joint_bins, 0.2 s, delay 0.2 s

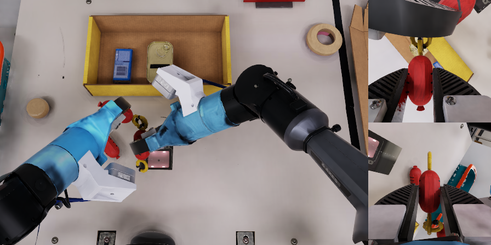R joints 27 102 -65 61 59 -41, 244 49 260, -16 76 -63, -49 50 72, 27. L joints -46 68 -45 29 31 75, 285 90 312, 66 -31 -69, -40 63 -66, 27. Camera 122 -29 834, 27 1 -96, 0 -100 -1

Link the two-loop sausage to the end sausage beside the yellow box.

128 128 128 128 128 128 0 128 128 128 128 127 127 159
